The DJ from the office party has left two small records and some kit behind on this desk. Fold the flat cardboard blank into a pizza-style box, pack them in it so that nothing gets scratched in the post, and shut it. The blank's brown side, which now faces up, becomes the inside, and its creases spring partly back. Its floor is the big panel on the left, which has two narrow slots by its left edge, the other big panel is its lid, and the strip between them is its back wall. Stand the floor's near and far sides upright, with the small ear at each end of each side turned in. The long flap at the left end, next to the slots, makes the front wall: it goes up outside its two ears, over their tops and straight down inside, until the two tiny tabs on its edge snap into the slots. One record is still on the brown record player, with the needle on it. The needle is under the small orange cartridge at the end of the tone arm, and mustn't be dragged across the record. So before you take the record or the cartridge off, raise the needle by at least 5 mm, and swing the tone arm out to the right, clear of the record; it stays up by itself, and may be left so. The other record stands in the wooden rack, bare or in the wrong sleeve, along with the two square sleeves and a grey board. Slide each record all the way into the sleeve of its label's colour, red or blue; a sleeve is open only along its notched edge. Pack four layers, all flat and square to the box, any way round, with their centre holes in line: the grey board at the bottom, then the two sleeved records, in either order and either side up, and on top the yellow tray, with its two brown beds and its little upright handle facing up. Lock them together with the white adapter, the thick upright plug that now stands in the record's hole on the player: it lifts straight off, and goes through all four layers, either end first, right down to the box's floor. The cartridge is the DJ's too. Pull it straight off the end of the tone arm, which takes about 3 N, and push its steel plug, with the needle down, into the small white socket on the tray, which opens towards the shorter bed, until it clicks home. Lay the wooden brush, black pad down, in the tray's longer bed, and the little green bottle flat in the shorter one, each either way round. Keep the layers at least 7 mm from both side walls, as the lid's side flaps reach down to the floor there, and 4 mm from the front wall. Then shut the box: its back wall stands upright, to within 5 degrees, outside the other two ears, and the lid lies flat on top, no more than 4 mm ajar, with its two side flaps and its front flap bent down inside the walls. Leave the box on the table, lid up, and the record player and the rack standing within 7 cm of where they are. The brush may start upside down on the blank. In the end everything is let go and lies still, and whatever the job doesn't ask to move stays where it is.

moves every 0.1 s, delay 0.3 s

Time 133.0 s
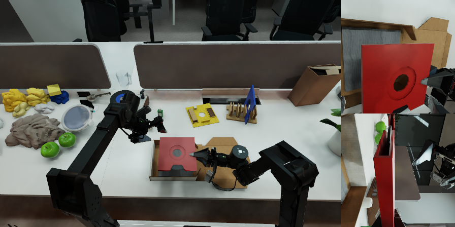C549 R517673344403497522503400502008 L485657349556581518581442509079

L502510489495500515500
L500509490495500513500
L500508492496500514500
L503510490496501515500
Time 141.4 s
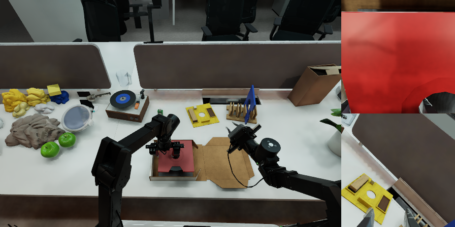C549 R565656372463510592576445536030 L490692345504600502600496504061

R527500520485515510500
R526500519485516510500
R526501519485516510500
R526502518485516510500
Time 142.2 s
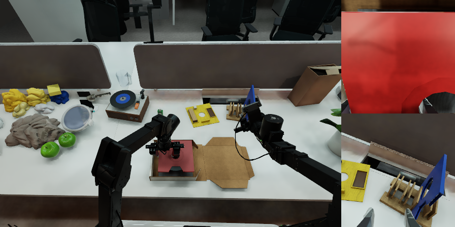C549 R585656387495537593596476515030 L490692345504600502600496504061

R525503517485516510500
R516503509490510506500
R514504508492509506500
R514504511492509506500
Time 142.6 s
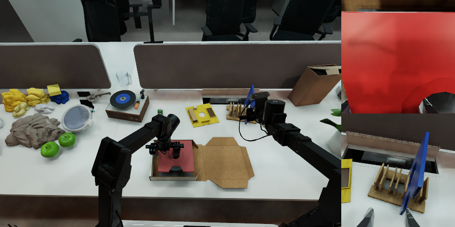C549 R595656394507553584599490499030 L490692345504600502600496504061

R515502512492509506500
R510502506494506504500
R506504505495505503500
R505505506495505503500
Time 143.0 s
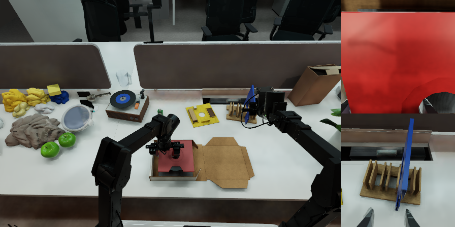C549 R600657397512563577599497487030 L490692345504600502600496504061

R505506506496505503500
R505505505496505503500
R504504506496505502500
R504503506496505502500
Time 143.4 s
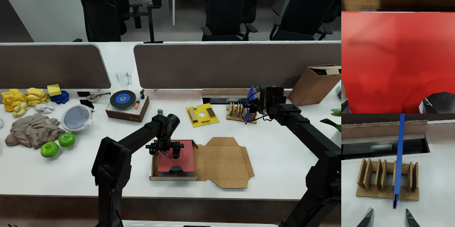C549 R603659399514569571598500481030 L490692345504600502600496504061

R504504505497504502500
R502502502498502502500
R502500501
R501499501
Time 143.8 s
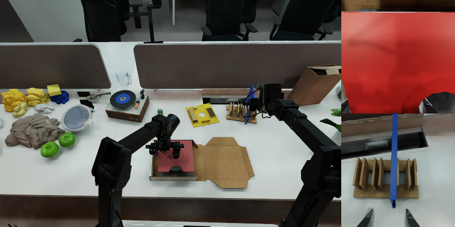C549 R604661401516572567597502475030 L490692345504600502600496504061

hold
hold
R501498501
hold
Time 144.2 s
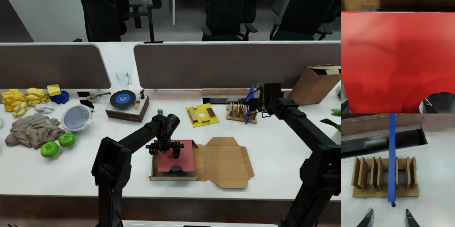C549 R604662402516573566597502474030 L490692345504600502600496504061

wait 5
L501512500
L501524499
L501527499
L501522501
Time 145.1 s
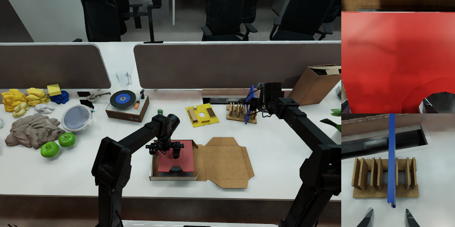C549 R604661402516573566597503474030 L490692345504600502600496504061

L502513503
L501509502
L501504501500500500514
L500502501500500500507
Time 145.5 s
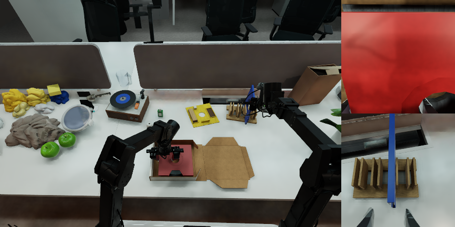C549 R604661402516573566597503474030 L489701344504600501600496504061

L500500501500500500505
hold
hold
hold
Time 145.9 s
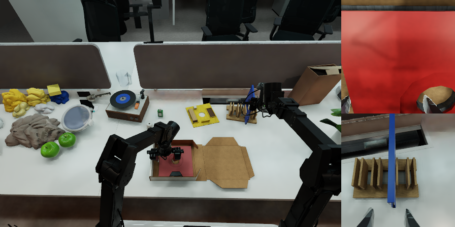C549 R604661402516573566597503474030 L490703345505600501600495504068

L499487500
L499475499
L499461499
L498454498
L489469505504495496461
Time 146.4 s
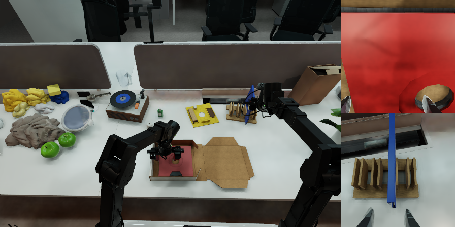C549 R604661402516573566597503474030 L490701345505600501600495504068

L480486512508490492461
L476496520512486489474
L479496525514486488493
L482495526515486487500
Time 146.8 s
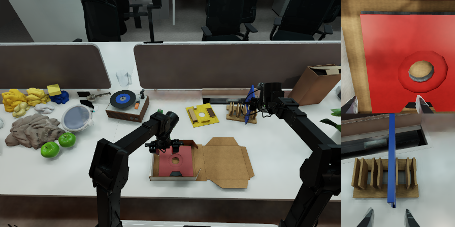C549 R604661402516573566597503474030 L488688346508600505599492506046

L482495525515487487500
L481494525515487487500
L480493527516486487500
L481493527516486487500
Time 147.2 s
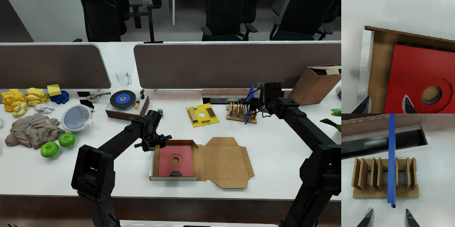C549 R604661402516573566597503474030 L480688354519596522595477521030

L481492527516487486500
L480492527516487486500
L480491527516487486500
L480490527516487487500
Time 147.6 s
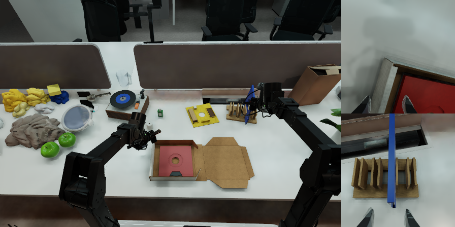C549 R604661402516573566597503474030 L472689362527587542586459531030

L480490527516487487500
L479489527516486487500
L479489526516486486500
L479491526516487486500
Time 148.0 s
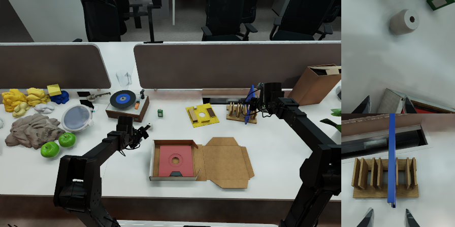C549 R604661402516573566597503474030 L465688371530574560572441536030

L479491526516487486500
L479490526517487487500
L478488526517487487500
L477488525517487487500
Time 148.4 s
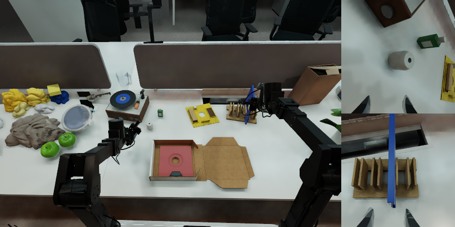C549 R604661402516573566597503474030 L457687380528557577555425536030

L477488525517487487500
L477488524517486487500
L476487523517486487500
L475487523517486487500
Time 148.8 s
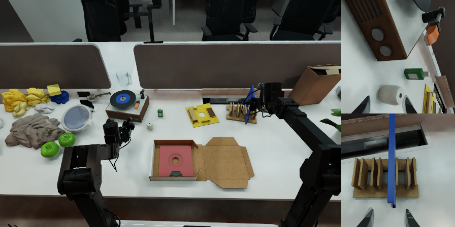C549 R604661402516573566597503474030 L450686389522539590537412529030

L475486524517486487500
L484486516512491491500
L487487514511492492500
L487489515511492492500
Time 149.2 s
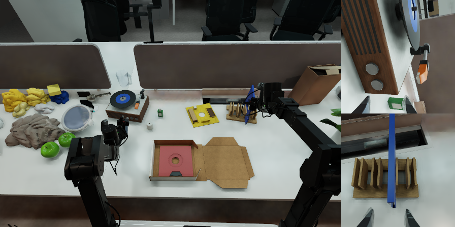C549 R604661402516573566597503474030 L442685399510521597519404519030

L486491515511491492500
L491491509508494495500
L495490508508495496500
L497491509507496496500
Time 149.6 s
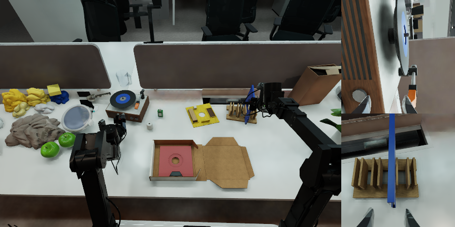C549 R604661402516573566597503474030 L437684405501510600507401510030

L497493509507496496500
L497493508507496496500
L497493508506496496500
L497492508506496496500
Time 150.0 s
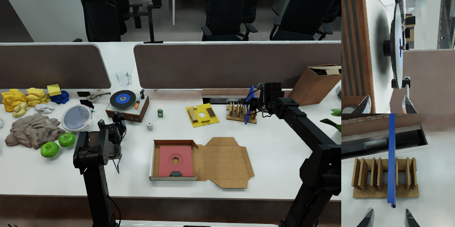C549 R604661402516573566597503474030 L435683409495504600502400504030

L498492507506496497500
L498494504505497498500
L499494502504499499500
L499493500503500499500
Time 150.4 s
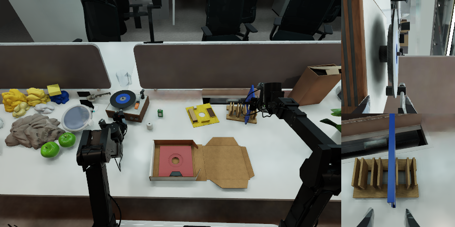C549 R604661402516573566597503474030 L434682412490499600498400499030

L500493500
L499494500
L499494500
L500494500
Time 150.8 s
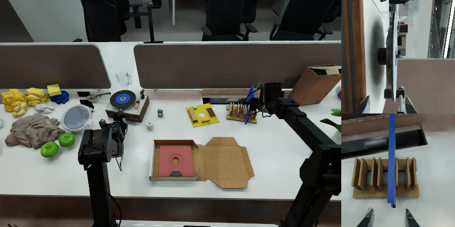C549 R604661402516573566597503474030 L434682413489498599497400498030

L500496500
L500498500
hold
hold
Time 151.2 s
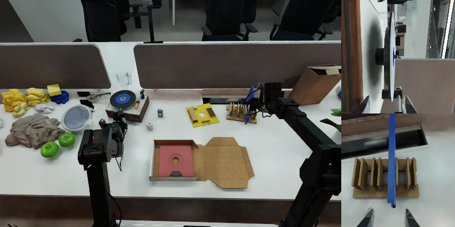C549 R604661402516573566597503474030 L434681413489497599496400496030

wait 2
R502510511 L499499510
R504521521 L498498520
R503519518 L498502517
R502512514 L499508514497499500500
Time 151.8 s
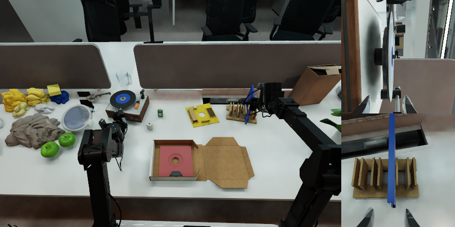C549 R604662402516573566596503474030 L434680414489496599496400495030

R502506514 L499507516
R502507512 L499506514
R501507508 L500507509
R500500505 L500508504
